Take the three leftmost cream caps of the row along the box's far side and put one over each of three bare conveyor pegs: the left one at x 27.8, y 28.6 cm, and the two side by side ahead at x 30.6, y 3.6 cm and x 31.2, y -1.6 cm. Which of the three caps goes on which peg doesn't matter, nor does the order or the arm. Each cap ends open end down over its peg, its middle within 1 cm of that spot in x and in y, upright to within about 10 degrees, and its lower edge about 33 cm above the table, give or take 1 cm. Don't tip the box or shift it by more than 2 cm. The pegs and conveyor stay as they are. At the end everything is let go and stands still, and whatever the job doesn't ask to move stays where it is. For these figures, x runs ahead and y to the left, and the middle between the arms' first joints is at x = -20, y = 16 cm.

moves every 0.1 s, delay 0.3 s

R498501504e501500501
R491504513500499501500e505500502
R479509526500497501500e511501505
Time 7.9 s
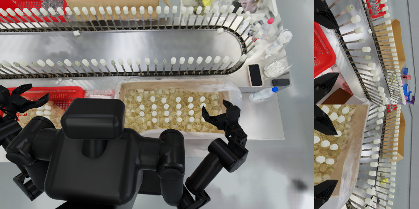C577 R569726309478558579596500527103e524707201 L352728328538558572589500453104e377708216

R467513537499496501500e515501508
R454518542497495502500e519502510
R443523541496493501500e522501512
R435528534494492500500e522500512
R429532524492491499500e522499512
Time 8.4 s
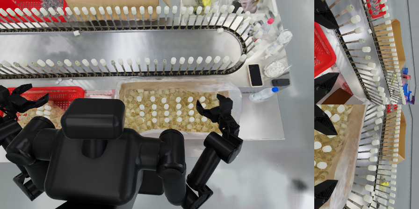C577 R563730318477558578596500528103e528707202 L352728328538558572589500453104e377708216

R427535513492491498500e522498512
R430536500491491496500e520497510
R437536488490491495500e519496510
R446531482491491495500e517496509
R457527479492492495500e514496507
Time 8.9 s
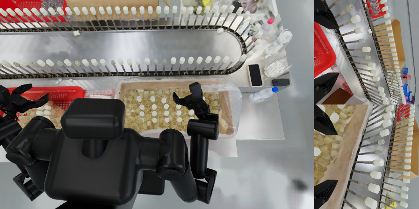C577 R531747332470568567592502539103e539706209 L352728328538558572589500453104e377708216

R469520481494494495500e510497505
R480512487497496497500e506498503
R491505494e503499501
R497501498
hold
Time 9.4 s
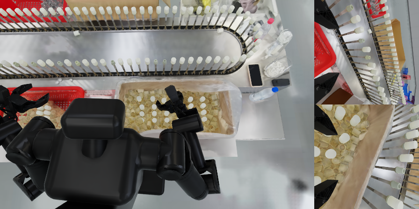C577 R510760324470579554587500549103e546705212 L352728328538558572589500453104e377708216

hold
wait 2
R500503499500500500460
R501505498500500500460
R501507497499500500460
R501507497499500500460
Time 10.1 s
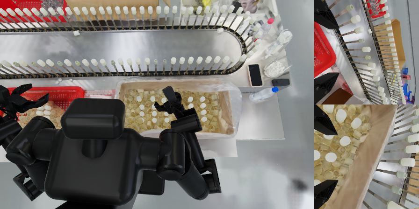C577 R509761324470579553587500550101e547704212 L352728328538558572589500453104e377708216

R501507498500500500474
R502507498500500500484
R501510498499500500494
R501511499
R501510499
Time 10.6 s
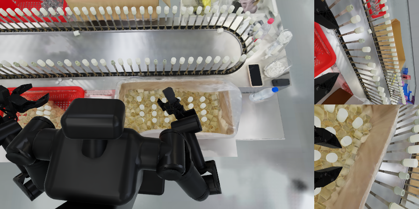C577 R509763323470579553587500550045e546704211 L352728328538558572589500453104e377708216

R501509500
R501509499
R500508499
R500507499
R500504500500500500476
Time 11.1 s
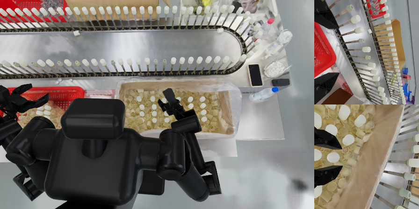C577 R509767323469579553587500550042e546704211 L352728328538558572589500453104e377708216

R501502500500501500476
R501501500500501500482
R500501499500500500492
R500501499500500500492
R500501500500500500492
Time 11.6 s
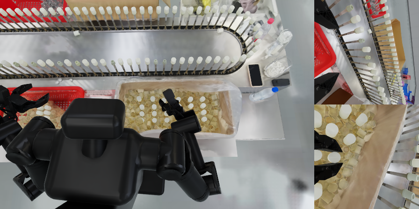C577 R509769323470579553587500550027e546704210 L352728328538558572589500453104e377708216

R501495500
R500488500
R500483501
R500487502
R501493502
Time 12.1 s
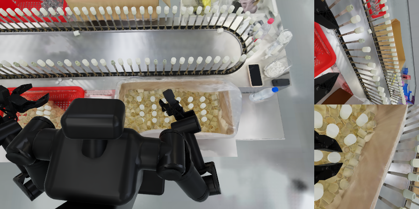C577 R509769322470580553587500550027e546704210 L352728328538558572589500453104e377708216

R501497501
R501498501
hold
hold
R499491506501497500490e506501508
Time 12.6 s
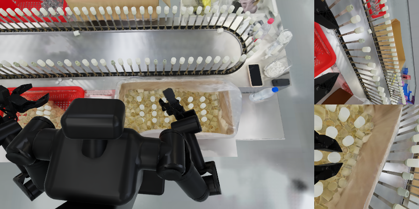C577 R509765322470579553587500550027e547704212 L352728328538558572589500453104e377708216

R498471518501491501490e519502528
R500446530502484501490e533500550
R505428535503482499490e540494562
R508429528503485497490e537487559
R507448519503490497490e525487540
R505475510503496498490e511493518
R502493504
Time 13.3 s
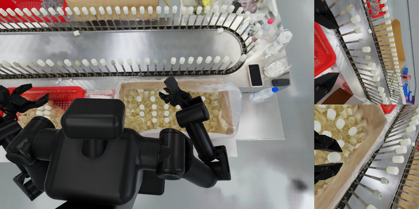C577 R508745329457579543574503567027e558703227 L352728328538558572589500453104e377708216

hold
hold
hold
R501499506e500501506
R503498521501499501490e499504517
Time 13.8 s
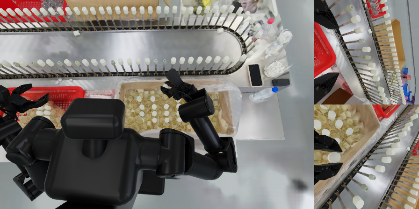C577 R509736333456579543570500572027e563700236 L352728328538558572589500453104e377708216

R506498539501498503490e496506531
R507497553501497503490e494507544
R507495559501495502490e493504552
R506492558501493500490e492499555
R507491551500493498490e493495552
R505491540499494497490e494493543
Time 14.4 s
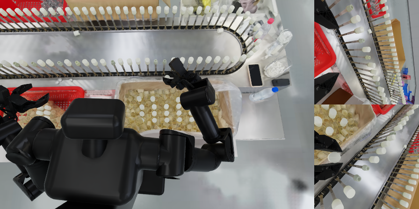C577 R512735345454578542568501573027e562702246 L352728328538558572589500453104e377708216

R503493525499496498490e496494528
R499496511e498497513
R499500503
R498501501
hold
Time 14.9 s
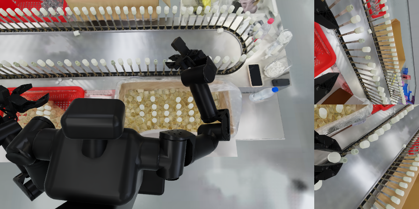C577 R515732367452579537560500580027e560700267 L352728328538558572589500453104e377708216

R498501500
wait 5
R496500504
R492501509
R491501511
R492501510
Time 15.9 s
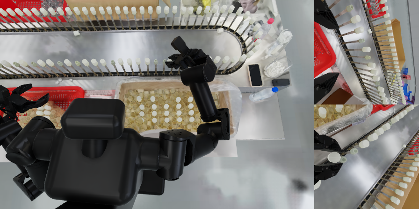C577 R515732368451579536560500580027e559700268 L352728328538558572589500453104e377708216

R493501509
R495500507
R496501506
R497502507
R497502505
